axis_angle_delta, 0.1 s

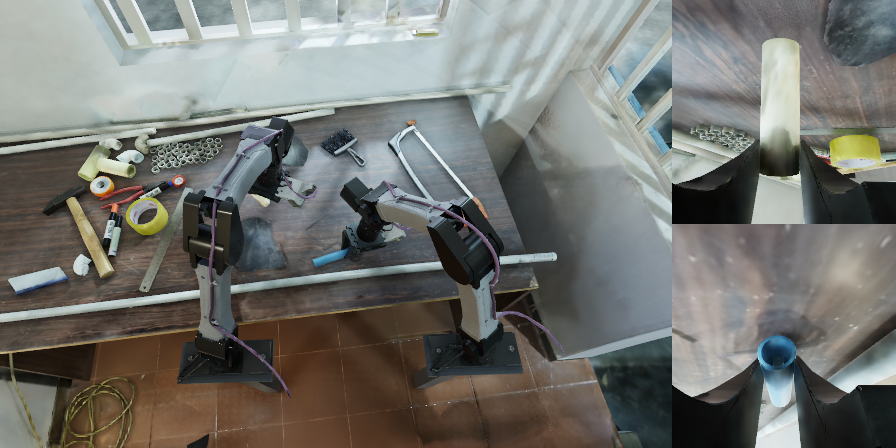R 268 -4 15, -7 19 -98, -95 -31 1, 22. L 427 247 109, 11 24 -97, -93 36 -1, 28. Camera -147 20 984, 46 1 -89, -3 -100 -2

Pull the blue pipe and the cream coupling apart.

right position: 0.0 0.0 -0.1; rotation: 0.18 0.95 0.26 0.2; gripper: 0.9
left position: 1.4 2.3 -0.7; rotation: 0.86 -0.27 -0.44 15.8; gripper: 1.4
